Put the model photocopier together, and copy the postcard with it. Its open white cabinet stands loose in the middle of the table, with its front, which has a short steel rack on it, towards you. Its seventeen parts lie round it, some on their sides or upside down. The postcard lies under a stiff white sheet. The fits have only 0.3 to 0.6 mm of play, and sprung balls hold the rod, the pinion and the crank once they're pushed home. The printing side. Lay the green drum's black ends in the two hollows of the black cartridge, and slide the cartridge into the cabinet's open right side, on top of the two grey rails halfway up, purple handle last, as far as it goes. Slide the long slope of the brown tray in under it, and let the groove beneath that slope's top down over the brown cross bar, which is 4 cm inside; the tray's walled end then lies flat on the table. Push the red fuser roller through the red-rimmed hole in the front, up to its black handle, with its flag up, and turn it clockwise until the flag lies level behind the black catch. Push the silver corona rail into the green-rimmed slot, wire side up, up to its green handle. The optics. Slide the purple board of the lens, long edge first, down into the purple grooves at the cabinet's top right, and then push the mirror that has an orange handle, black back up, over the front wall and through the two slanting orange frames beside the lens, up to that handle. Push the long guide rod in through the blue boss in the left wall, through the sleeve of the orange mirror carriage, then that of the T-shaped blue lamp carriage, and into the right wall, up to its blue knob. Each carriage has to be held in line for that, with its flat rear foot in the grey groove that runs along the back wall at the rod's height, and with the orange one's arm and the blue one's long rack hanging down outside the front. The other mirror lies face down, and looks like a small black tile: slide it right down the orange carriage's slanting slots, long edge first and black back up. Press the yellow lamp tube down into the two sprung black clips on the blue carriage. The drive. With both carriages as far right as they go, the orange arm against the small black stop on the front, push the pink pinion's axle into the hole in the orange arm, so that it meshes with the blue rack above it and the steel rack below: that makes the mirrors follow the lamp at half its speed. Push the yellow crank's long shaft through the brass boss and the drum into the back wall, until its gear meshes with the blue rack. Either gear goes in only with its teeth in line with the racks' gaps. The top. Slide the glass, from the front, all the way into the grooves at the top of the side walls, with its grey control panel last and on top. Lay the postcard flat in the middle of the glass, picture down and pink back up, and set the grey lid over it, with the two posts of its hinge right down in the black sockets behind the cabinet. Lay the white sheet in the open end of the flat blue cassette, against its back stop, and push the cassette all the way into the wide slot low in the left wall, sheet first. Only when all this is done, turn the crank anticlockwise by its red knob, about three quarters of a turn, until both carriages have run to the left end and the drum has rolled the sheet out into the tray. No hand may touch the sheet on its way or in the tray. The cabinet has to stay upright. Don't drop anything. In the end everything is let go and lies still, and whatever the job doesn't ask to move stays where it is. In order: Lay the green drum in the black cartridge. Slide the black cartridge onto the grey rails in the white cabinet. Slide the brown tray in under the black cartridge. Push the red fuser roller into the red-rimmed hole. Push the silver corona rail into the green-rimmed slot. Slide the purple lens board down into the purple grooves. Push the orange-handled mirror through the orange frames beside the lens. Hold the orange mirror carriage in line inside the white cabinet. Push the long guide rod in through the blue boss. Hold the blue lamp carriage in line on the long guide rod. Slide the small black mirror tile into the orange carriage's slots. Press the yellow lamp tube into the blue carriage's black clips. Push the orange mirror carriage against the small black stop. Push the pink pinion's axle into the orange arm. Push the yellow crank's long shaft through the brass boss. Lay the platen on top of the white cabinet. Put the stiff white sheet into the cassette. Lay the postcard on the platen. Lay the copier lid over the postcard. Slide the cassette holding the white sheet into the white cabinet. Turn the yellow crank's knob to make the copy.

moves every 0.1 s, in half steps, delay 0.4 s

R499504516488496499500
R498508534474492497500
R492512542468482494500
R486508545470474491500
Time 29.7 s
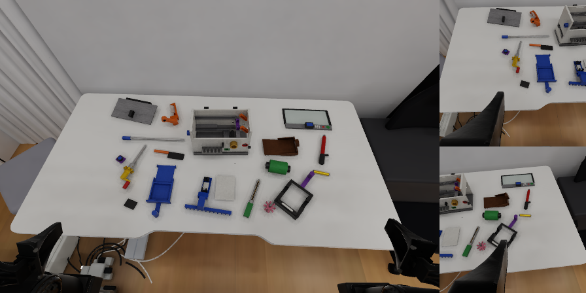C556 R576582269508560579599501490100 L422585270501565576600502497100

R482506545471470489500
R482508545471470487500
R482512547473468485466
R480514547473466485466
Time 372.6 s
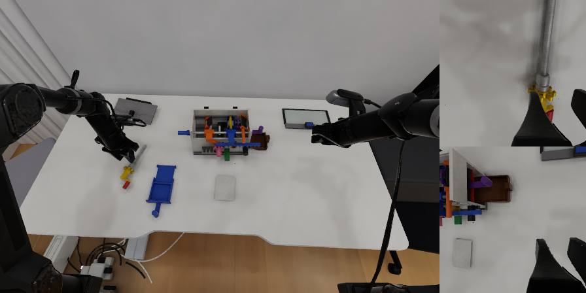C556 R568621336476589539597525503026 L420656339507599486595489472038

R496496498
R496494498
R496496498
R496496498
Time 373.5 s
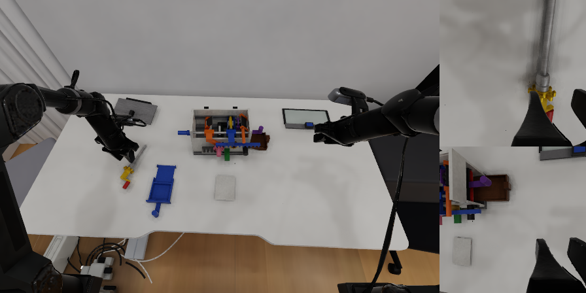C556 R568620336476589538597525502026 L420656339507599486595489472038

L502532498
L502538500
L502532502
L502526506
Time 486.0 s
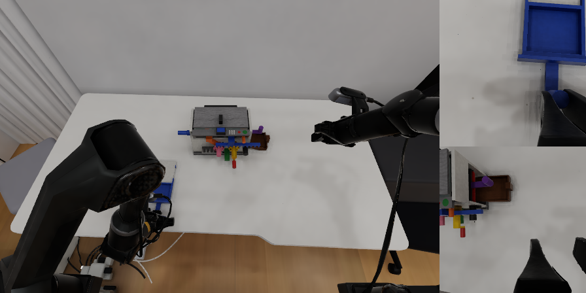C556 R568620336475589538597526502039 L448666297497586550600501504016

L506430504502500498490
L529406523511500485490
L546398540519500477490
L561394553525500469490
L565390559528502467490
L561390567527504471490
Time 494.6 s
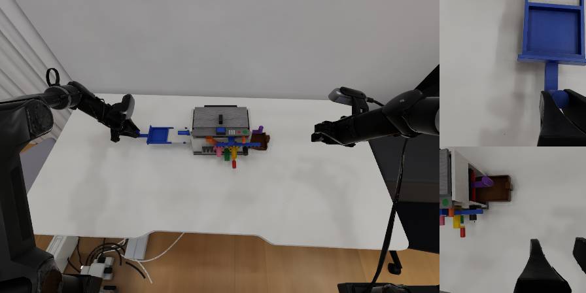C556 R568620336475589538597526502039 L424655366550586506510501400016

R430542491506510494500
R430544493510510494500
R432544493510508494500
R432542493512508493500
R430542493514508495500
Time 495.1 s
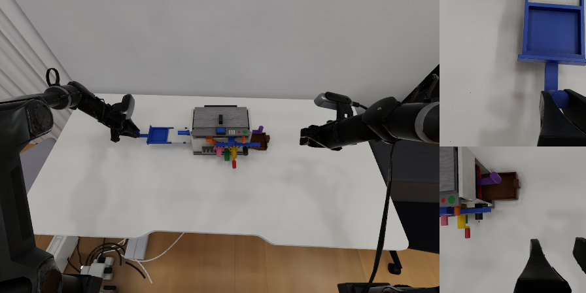C556 R558624335478589540597524501039 L424655366550586506510501400016

R432540495514508497500
R432540495516508497500
R432540495518508499500
R432538493518508501500
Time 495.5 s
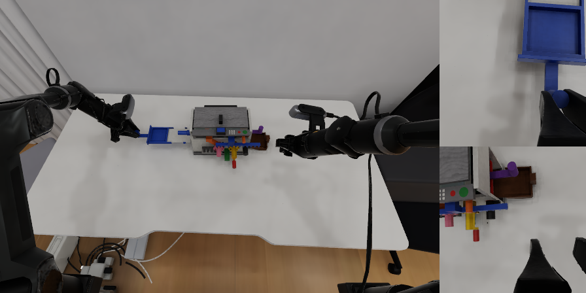C556 R545631333482587546598520500039 L424655366550586506510501400016

R432538493520508503500
R432536495522506503500
R436532497522504505500
R454520502518504503500
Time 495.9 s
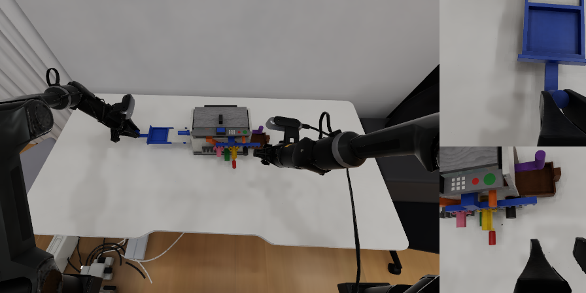C556 R534637333484584552598519500039 L424655366550586506510501400016

R460512506516504505500
R462508508516502507500
R464508506516504507500
R468506506514504507500
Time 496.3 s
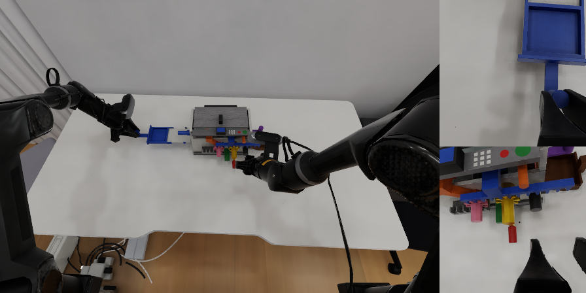C556 R523645330485579559598519500039 L424655366550586506510501400016

R470504505512500505500
R476502507512502505500
R480500507510502504500
R480500505510500504500
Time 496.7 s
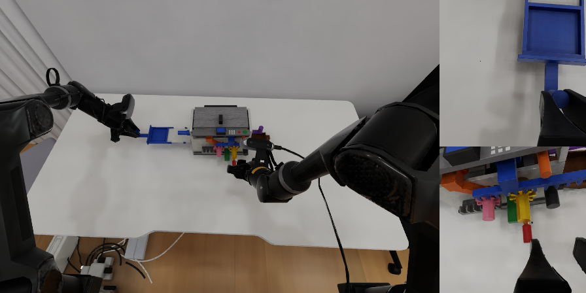C556 R518648330484575564598522500039 L424655366550586506510502400016

R480500505510502504500
R484500505510502504500
R488496507508502504500
R494494506506502504500
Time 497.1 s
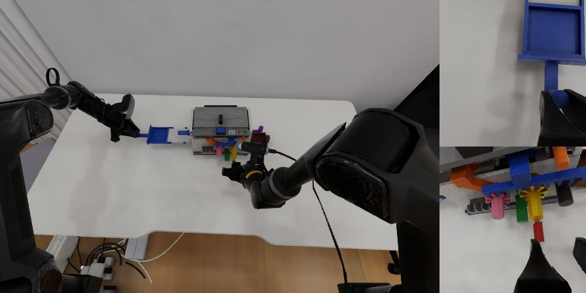C556 R514650330482572567597523501038 L424655366550586506510501400016

R496492506506502502500
R498492506
R498494506
R498494506
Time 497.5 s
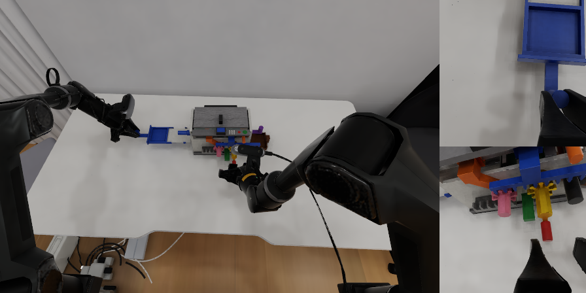C556 R512651330481570569597524502038 L424655366550586506510502400016

R498494504
R498496502
hold
hold
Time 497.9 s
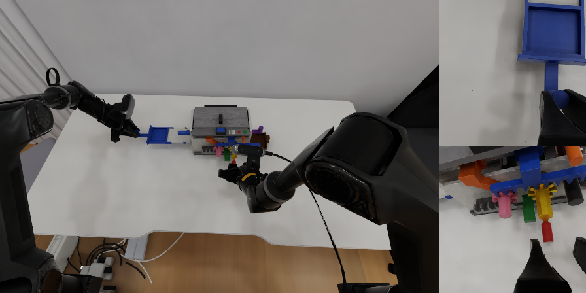C556 R512650330481569570597524502038 L424655366550586506510502400016

hold
hold
L506500498
L512498497
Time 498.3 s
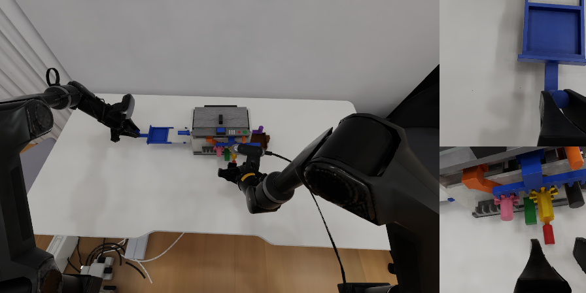C556 R512650331481568571597524502038 L424655366550586506510502400016

L518498497
L516496497
L514496501
L514496503
L514498503
L510498502
L506500502
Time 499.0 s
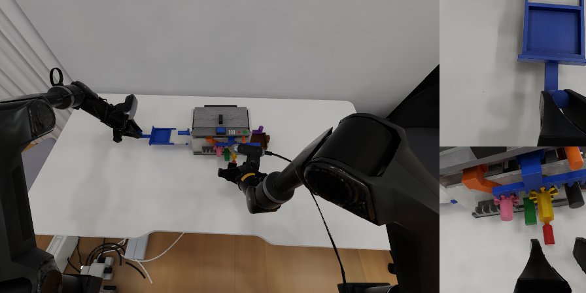C556 R512650331481568571597524502038 L427655366550586505508501400016

hold
hold
hold
L498498504
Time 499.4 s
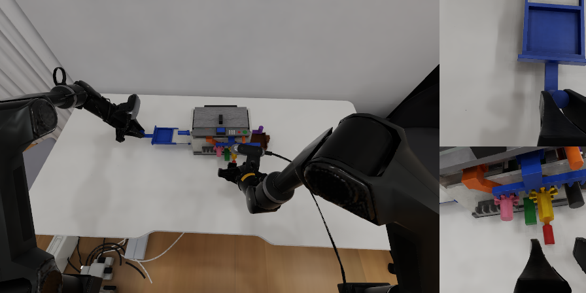C556 R512650331481568571597524502038 L429655366550586505508501400016

L498496508
L500496508
L500496508
L498496506
L498498506
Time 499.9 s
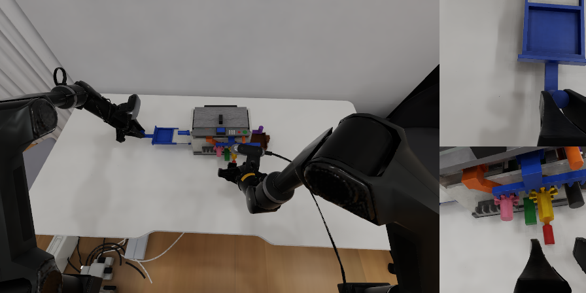C556 R512650331481568571597524502038 L429655366550586505509501400016

L498498506
L498498506
hold
hold
hold
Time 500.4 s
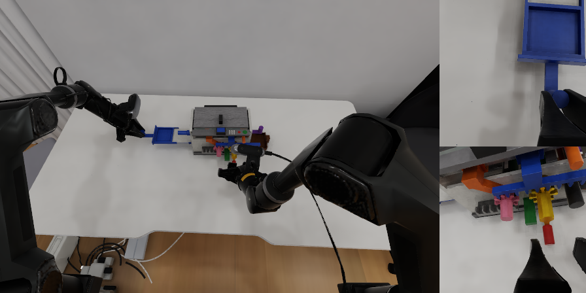C556 R512650331481568571597524502038 L429655366550586506509501400016

hold
hold
hold
L500502496
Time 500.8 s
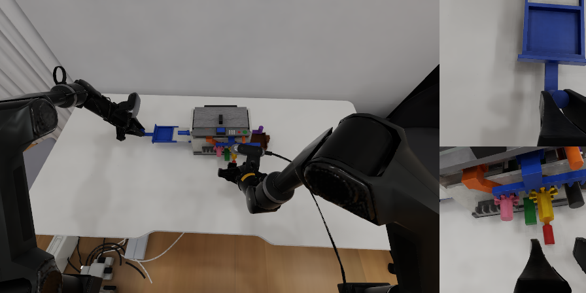C556 R512650331481568571597524502038 L429654367550586506509502400016

L500504494
L500504494
L500504494
L500502494
L500502496
L500502496
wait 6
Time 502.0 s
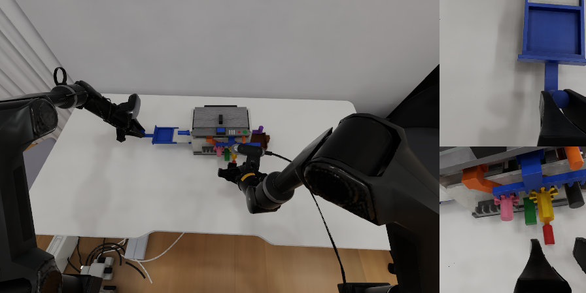C556 R512650331481568571597524502038 L429655366550586505510501400016

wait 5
L504500500
L508500500
L512500499
L516500501
L518500501
L518500501
L514500501
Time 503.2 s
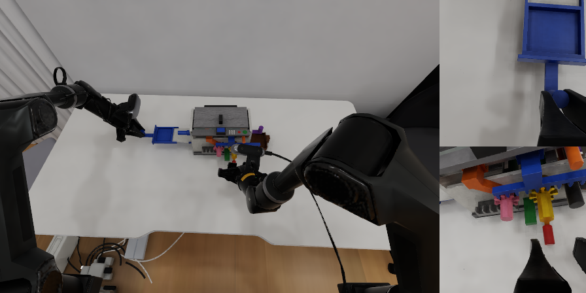C556 R512650331481568571597524502038 L429655366550586506510501400016

L512502499
L512502499
L510502500
L506502500
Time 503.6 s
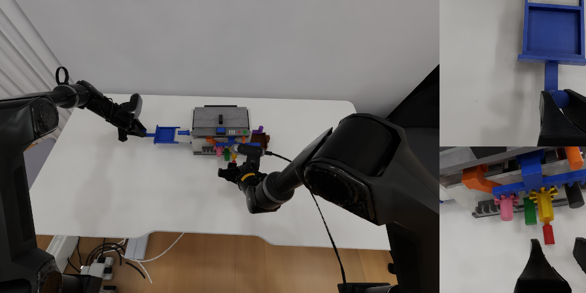C556 R512650331481568571597524502038 L431654367550587506509502400016

L504502500
L504502500
hold
hold
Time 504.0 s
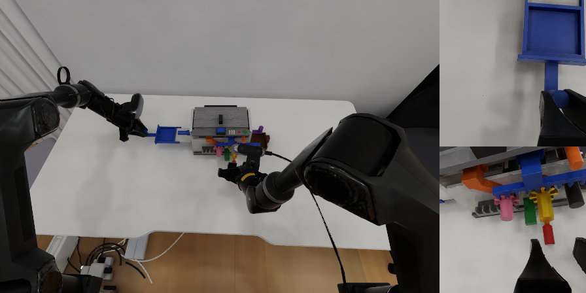C556 R512650331481568571597524502038 L432654367550586506509502400016

hold
L508502498
L512504497
L514504497498498498490
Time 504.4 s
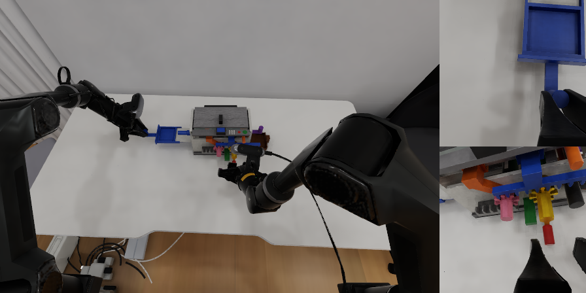C556 R512650331481568571597524502038 L432654367550586506509502400016

L518504499
L510504500
L502504500
hold
L496502500
L496502500
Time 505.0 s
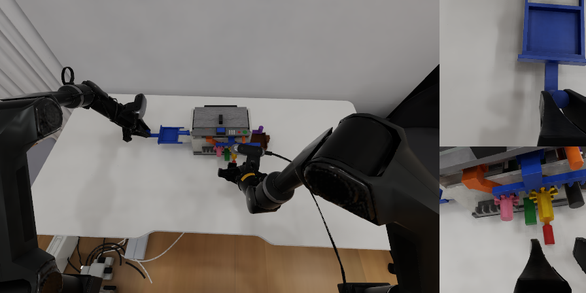C556 R512650331481568571597524502038 L435655366550586506509501400016

L496502500
L496502500
L496502500
L496502500
hold
L510502502
L522502501
L530500503
L538500502
L530500501
L526498501
L522496503
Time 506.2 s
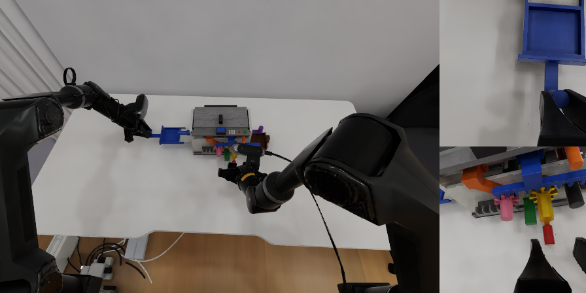C556 R512650331481568571597524502038 L436655366551586506510501400016

L522496503
L522496503
L524494501
L530494503
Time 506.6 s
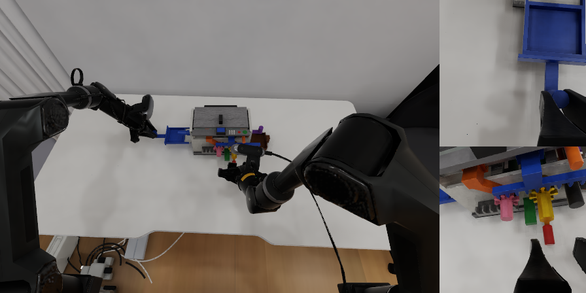C556 R512650331481568571597524502038 L441656366551586506510501401016

L526494501
L522496501
L518496501
L516496501
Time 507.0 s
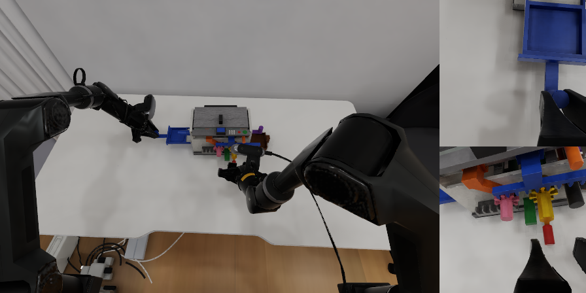C556 R512650331481568571597524502038 L442656366550586506510501401016

L516496501
L514496501
L512496501
L510496502
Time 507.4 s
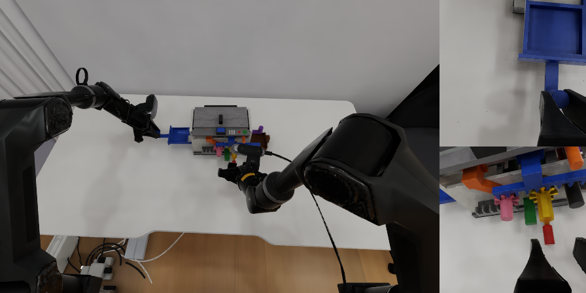C556 R512650331481568571597524502038 L443655366550586506510501401016

L510496502
L502496502
L494496500
L490498500
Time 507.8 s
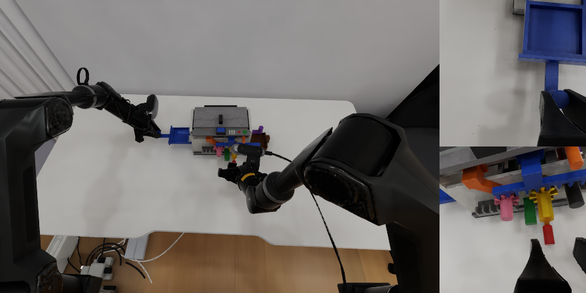C556 R512650331481568571597524502038 L445655366550586506510501401016

L490498500
L492498500
L494498500
L494498500
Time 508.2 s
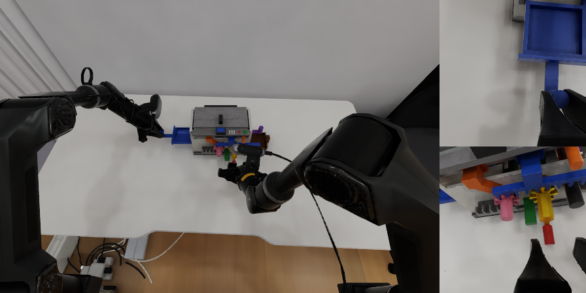C556 R512650331481568571597524502038 L446655366550586506510501401016

L496498500
L496498500
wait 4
L522498499
L544498500
L558500501
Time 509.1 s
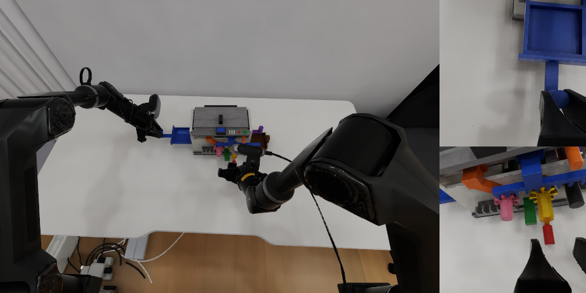C556 R512650331481568571597524502038 L445655366550586506510501401016

L570500501
L556500499
L548502500
L544502500
L548502500
L552502500
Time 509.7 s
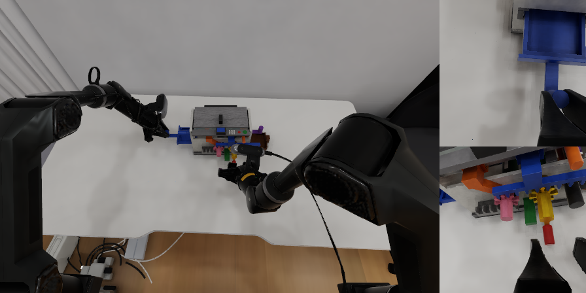C556 R512650331481568571597524502038 L452655366550586505510500400016

L546502502
L540502502
L536502500
L540502502
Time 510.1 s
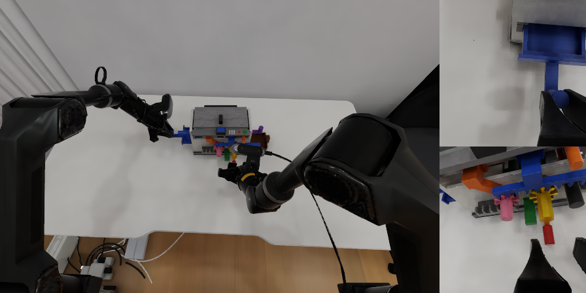C556 R512650331481568571597524502038 L457655366550587505510500401016

L546502502
L548502502
L546502502
L538502502
L530502501
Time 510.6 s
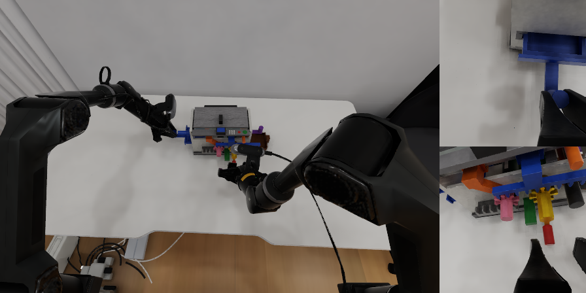C556 R512650331481568571597524502038 L458655366549587505510500401016

L528502501
L528502501
L526502501
L524502501
